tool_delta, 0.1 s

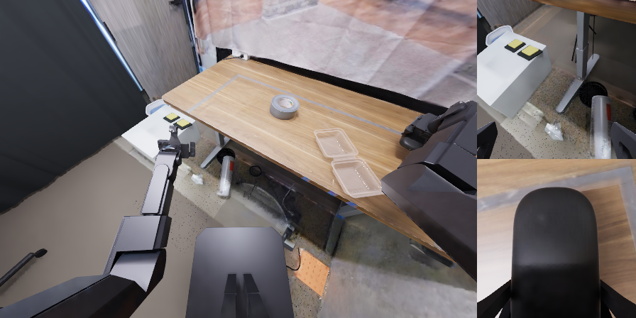R 711 398 353, 31 90 32, 69 2 -72, 64. L -262 506 390, -11 52 85, 99 15 4, 100. Base. Camera 471, 2 85 52, 100 -2 0

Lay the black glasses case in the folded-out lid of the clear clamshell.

R507503492500502499459 L500500500500500500499 B500500500
